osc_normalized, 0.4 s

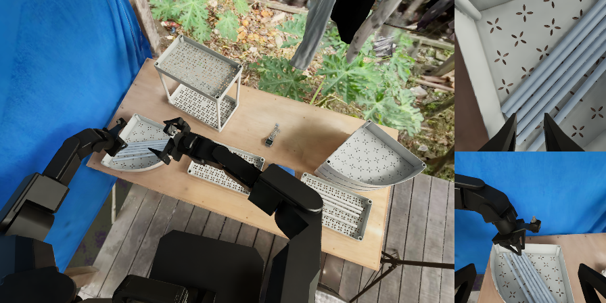R 460 198 268, 20 95 -22, 98 -20 0, 98. L 470 408 67, 32 -17 -93, -50 -86 -1, 25. Camera 191 -90 1026, 33 8 -94, 21 -98 -1

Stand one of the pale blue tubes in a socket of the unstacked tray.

[0.000, 0.000, 0.000, 0.000, 0.000, 0.000, -0.99, -0.073, -0.178, 0.013, 0.141, 0.141, -0.352, 0.48]
